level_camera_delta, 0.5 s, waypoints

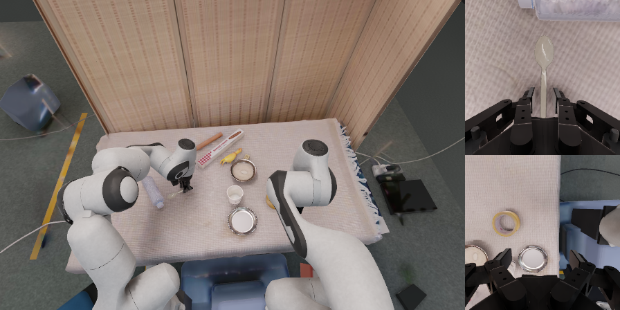R 230 921 419, 0 100 -2, 3 -2 -100, 85. L -229 1203 611, -17 98 -10, -54 -1 84, 26. Camera 1228, 1 83 56, 100 -1 0

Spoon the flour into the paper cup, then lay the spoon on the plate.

L502508501500500497500
